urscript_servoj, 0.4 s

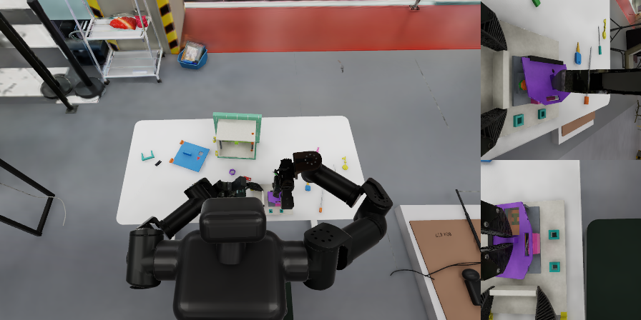R joints -54 -53 70 -103 34 -42 78, 360 -198 53, 0 -1 -100, -2 100 -1, 8. L joints -21 22 -50 -91 5 17 -46, 360 -127 13, 2 -86 -51, -100 -2 0, 70. Camera -122 -30 1256, 49 1 -87, 1 -100 -1
servoj([-0.9401, -0.9265, 1.2231, -1.8021, 0.5993, -0.7382, 1.3688]) # right
rq_move(234) # right
servoj([-0.3662, 0.3926, -0.8661, -1.5854, 0.0799, 0.2996, -0.7951]) # left
rq_move(66) # left

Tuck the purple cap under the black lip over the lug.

servoj([-0.9201, -0.9510, 1.2168, -1.8522, 0.6506, -0.7073, 1.3405]) # right
rq_move(255) # right
rq_move(177) # left
